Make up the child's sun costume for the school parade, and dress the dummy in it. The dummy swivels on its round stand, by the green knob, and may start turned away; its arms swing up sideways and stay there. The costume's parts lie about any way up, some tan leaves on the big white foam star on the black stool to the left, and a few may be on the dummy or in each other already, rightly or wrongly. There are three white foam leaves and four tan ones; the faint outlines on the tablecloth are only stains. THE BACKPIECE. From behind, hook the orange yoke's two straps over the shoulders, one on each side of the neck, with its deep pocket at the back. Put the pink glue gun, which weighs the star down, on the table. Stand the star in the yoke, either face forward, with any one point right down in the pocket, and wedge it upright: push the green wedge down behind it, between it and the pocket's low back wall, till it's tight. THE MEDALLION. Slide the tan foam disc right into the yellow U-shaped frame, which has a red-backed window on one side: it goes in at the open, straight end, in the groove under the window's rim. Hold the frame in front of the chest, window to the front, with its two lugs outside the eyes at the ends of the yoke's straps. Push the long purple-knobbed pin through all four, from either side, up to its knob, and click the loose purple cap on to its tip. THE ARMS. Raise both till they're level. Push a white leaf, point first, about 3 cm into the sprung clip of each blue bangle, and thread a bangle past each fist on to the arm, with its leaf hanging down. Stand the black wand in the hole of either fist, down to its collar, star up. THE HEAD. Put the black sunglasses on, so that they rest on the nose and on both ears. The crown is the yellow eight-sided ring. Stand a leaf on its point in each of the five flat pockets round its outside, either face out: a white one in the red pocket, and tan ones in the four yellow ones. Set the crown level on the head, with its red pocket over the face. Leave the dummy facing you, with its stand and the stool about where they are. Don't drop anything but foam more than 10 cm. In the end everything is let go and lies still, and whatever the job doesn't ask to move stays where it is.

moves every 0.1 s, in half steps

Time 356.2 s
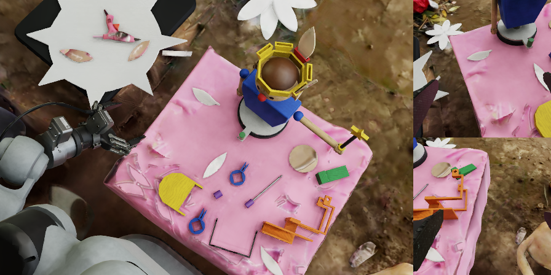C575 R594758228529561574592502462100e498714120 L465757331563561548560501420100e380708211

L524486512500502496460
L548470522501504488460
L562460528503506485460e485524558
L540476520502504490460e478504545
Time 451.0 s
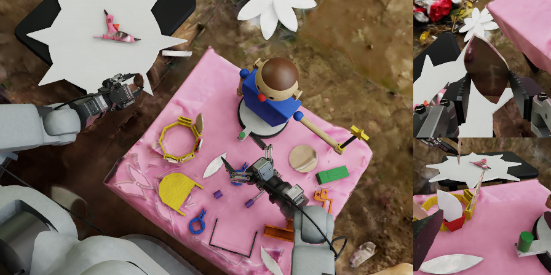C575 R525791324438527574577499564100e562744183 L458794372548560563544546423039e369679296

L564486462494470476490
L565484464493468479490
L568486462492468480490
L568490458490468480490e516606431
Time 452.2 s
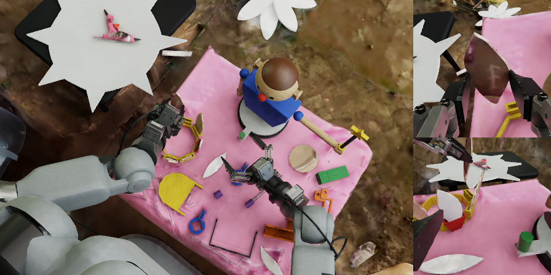C575 R525791324438527574577499564100e562744183 L486791354523561575589518458039e383725269

L520500490496490497490
L524502485495490496490
L520498490496492497490
L515500490496492497490
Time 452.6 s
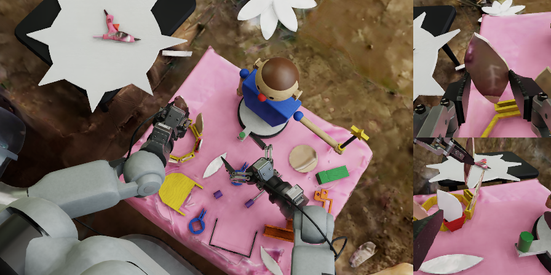C575 R525791324438527574577499564100e562744183 L489791352519563575592515464039e388730266

L514498493498494496490
L515500490496494497490
L513500491496494497490
L514498493498494496490
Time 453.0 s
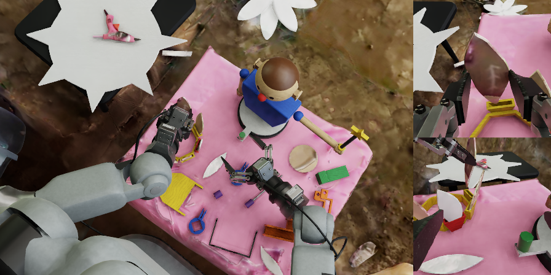C575 R525791324438527574577499564100e562744183 L491791351517564575594513467039e391733265

L507500496
L505500497e502500508
Le500498509
hold
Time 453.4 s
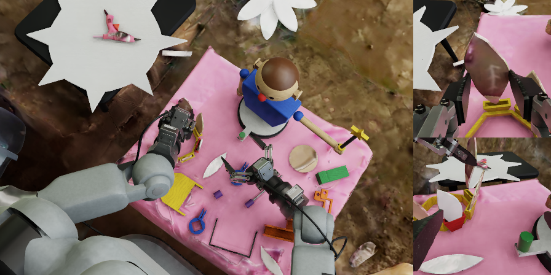C575 R525791324438527574577499564100e562744183 L492791351517564575594512468039e392734265

hold
hold
L498506501
L496510502
L496514502
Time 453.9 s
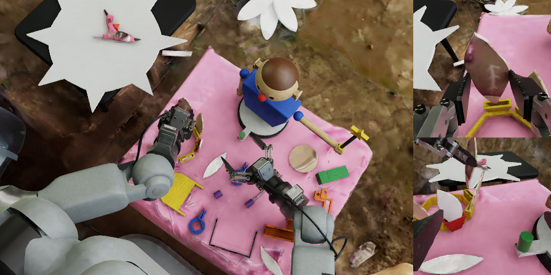C575 R525791324438527574577499564100e562744183 L492792351517564575594512468039e392734265

L499514498
L498514496
L500516496
L500516496
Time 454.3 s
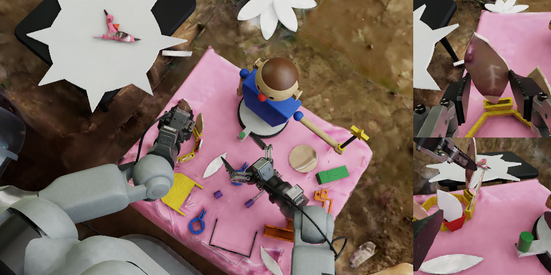C575 R525791324438527574577499564100e562744183 L491794351517564575594513468039e392734265

L499518494
L502512495
L501514493
L501518493
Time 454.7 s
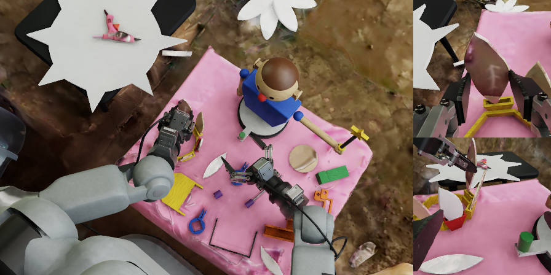C575 R525791324438527574577499564100e562744183 L492795351517563576594512469039e392734265

L500500500500500500490
L500500500
hold
hold
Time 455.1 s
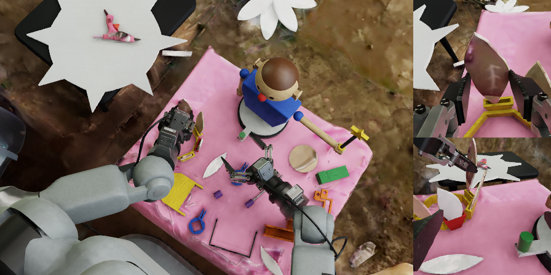C575 R525791324438527574577499564100e562744183 L492795351517563576594513469039e393734265

hold
hold
L500496500
L501488502
L501488502
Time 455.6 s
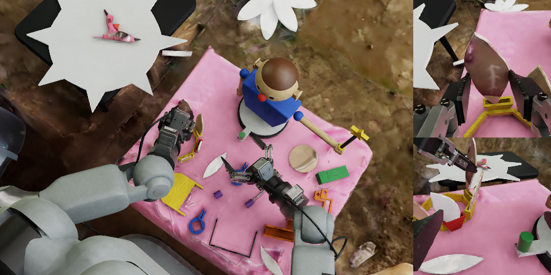C575 R525791324438527574577499564100e562744183 L492794351517564575594512468039e393734265

L499492503
L497494504
L499494503
L499496503
L499496503
L499496503
L499496503
L499496503
L499496503
L499496503
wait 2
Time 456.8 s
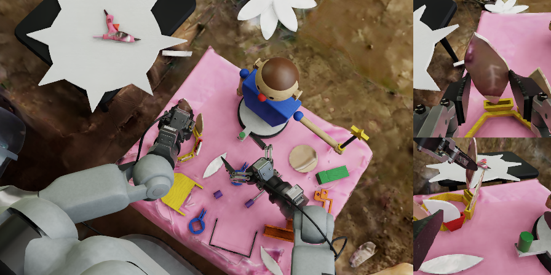C575 R525791324438527574577499564100e562744183 L492793351517563575594512468039e392734265

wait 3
L500500496
L502500490
L501502488
L503508489
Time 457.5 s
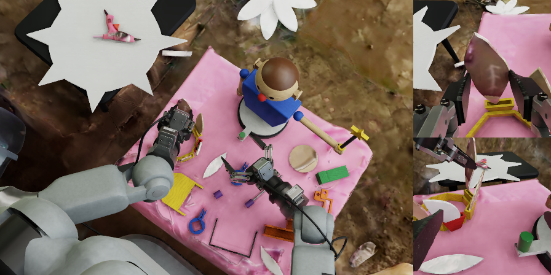C575 R525791324438527574577499564100e562744183 L491793351517563576594513469039e392734265

L503514492
L503518492
L503520492
L503516492
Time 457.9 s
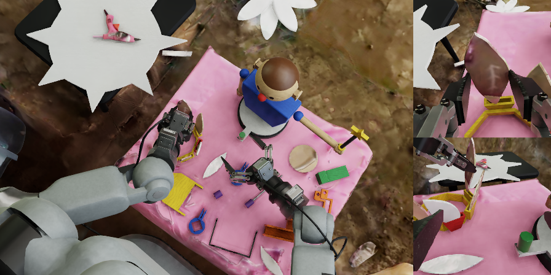C575 R525791324438527574577499564100e562744183 L491795351516563576594513469039e392734264

L503514492
L504516491
L504518491498504501490
L504520491
